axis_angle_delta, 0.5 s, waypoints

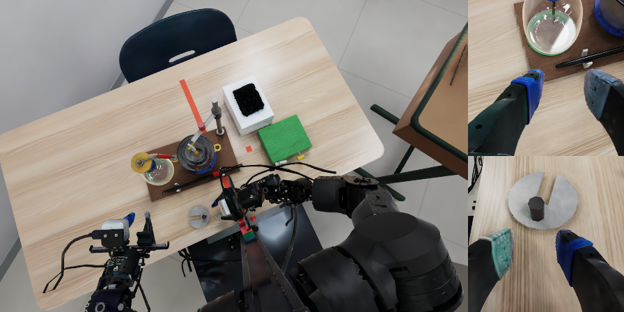R 147 57 43, 3 88 -47, 100 -3 0, 28. L 210 221 190, 73 -28 -62, -36 -93 0, 31. Camera 144 1 770, 18 -8 -98, -41 -91 0

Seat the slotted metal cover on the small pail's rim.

right position: -0.1 4.3 -2.0; rotation: 0.09 0.20 0.98 0.9
left position: 0.0 0.0 0.0; rotation: -0.10 -0.50 0.86 0.1; gripper: 3.2
